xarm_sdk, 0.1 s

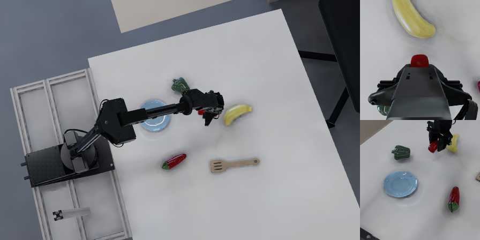R 385 20 52, 1 -1 -100, -42 -91 1, 29. Camera 236 -195 1452, 4 15 -99, 96 -28 0
arm.set_servo_cartesian([384.9, 19.6, 51.7, 179.6, -0.8, -24.9])
arm.set_gripper_position(438)

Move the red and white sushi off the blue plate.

arm.set_servo_cartesian([385.3, 19.8, 35.7, 179.6, -0.5, -22.8])
arm.set_gripper_position(0)
